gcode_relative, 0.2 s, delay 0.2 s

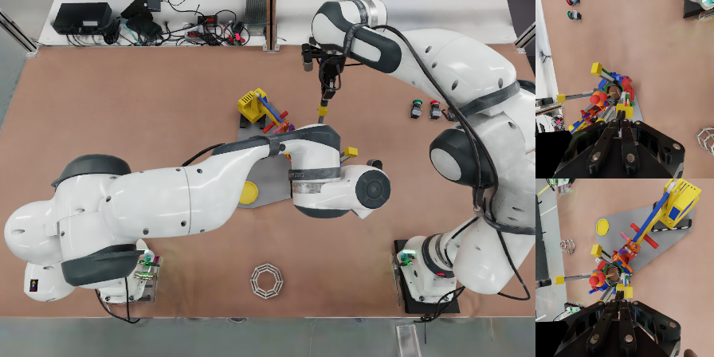R 480 -167 268, -38 3 -92, 92 -1 -38, 0. L 199 -158 268, 38 0 -92, -92 2 -38, 0. Camera -83 20 1058, 34 0 -94, 0 -100 0

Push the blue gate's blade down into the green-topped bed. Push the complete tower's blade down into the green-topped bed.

T1 G91 G1 X-2.3 Y0.7 Z-6.9
T2 G91 G1 X2.7 Y-0.2 Z-7.1 A0.0 B0.0 C0.0 S0.0
